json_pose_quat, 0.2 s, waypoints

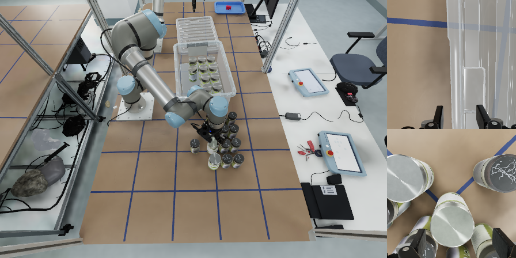R 525 -717 151, 0 0 -100, -71 70 0, 80. L 432 801 97, 0 -1 -100, 9 -100 1, 44. Camera 427 -1133 997, -1 50 -87, 100 -1 -2
{"right": {"position": [0.525, -0.717, 0.151], "rotation": [0.001, -0.384, 0.923, 0.000], "gripper": 0.080}, "left": {"position": [0.432, 0.801, 0.097], "rotation": [0.004, 0.999, 0.047, -0.002], "gripper": 0.044}}

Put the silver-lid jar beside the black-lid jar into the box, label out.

{"right": {"position": [0.530, -0.716, 0.152], "rotation": [0.001, -0.372, 0.928, 0.000]}, "left": {"position": [0.433, 0.801, 0.097]}}
